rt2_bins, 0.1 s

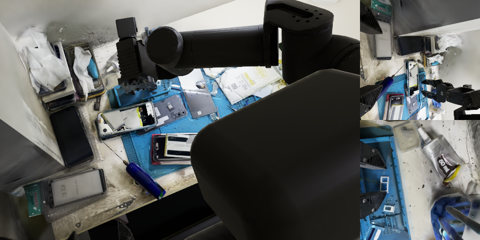R 497 33 16, 22 -5 -97, -20 -98 0, 39. L 163 236 170, 85 -14 -50, -17 -99 0, 85. Camera 64 102 862, 33 -14 -93, -39 -92 0

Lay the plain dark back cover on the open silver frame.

0 128 127 133 128 128 128 159 128 128 128 128 128 128 54
